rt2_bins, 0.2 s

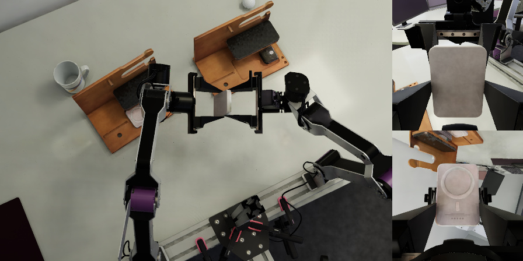R 280 -98 244, 46 87 -18, -89 44 -14, 66. L 293 -79 224, -38 -87 -33, -89 44 -14, 67. Camera -22 148 1407, 23 -11 -97, -44 -90 0

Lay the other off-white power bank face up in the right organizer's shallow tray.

0 128 128 128 128 128 128 184 129 128 129 127 127 128 14
